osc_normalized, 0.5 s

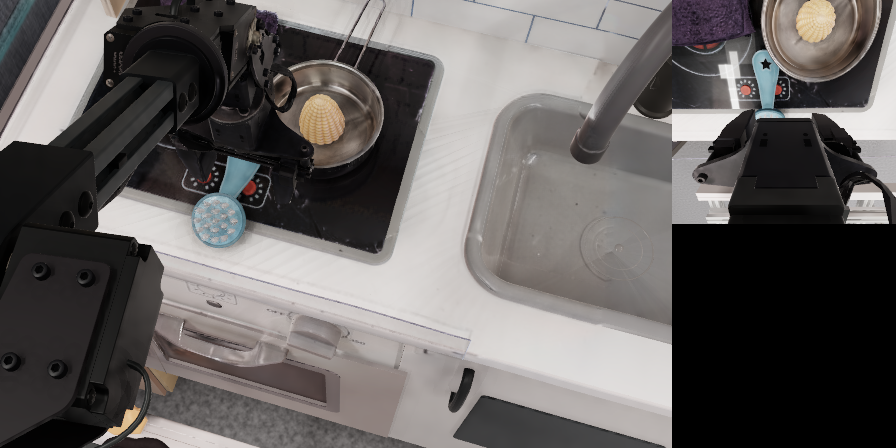R 244 41 130, -2 0 -100, 1 -100 0, 55. Camera -1 -104 659, 39 12 -91, 30 -95 0

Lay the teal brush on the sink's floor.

[-0.101, 0.052, -0.022, 0.000, 0.000, -0.003, -1.00]
